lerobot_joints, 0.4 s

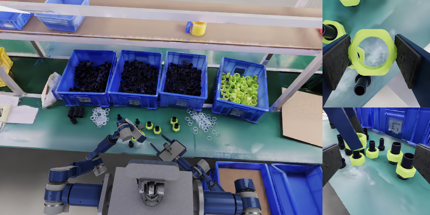R joints -96 73 49 -123 7 32 2, 372 0 132, 68 68 -25, 71 -71 1, 84. L joints -115 -98 143 -114 -12 114 -17, 418 111 109, 25 -24 -94, -70 -71 -1, 47. Camera -110 -19 1246, 55 1 -84, 5 -100 3
{"right_j1.pos": -95.8, "right_j2.pos": 72.7, "right_j3.pos": 48.5, "right_j4.pos": -123.5, "right_j5.pos": 6.5, "right_j6.pos": 32.1, "right_j7.pos": 2.2, "right_grip.pos": 97, "left_j1.pos": -114.8, "left_j2.pos": -97.7, "left_j3.pos": 142.9, "left_j4.pos": -113.7, "left_j5.pos": -12.4, "left_j6.pos": 114.0, "left_j7.pos": -17.1, "left_grip.pos": 55}

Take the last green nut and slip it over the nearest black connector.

{"right_j1.pos": -96.7, "right_j2.pos": 71.8, "right_j3.pos": 48.9, "right_j4.pos": -125.5, "right_j5.pos": 6.6, "right_j6.pos": 32.9, "right_j7.pos": 2.4, "right_grip.pos": 100, "left_j1.pos": -112.9, "left_j2.pos": -94.7, "left_j3.pos": 141.9, "left_j4.pos": -119.3, "left_j5.pos": -13.2, "left_j6.pos": 116.1, "left_j7.pos": -16.3, "left_grip.pos": 49}
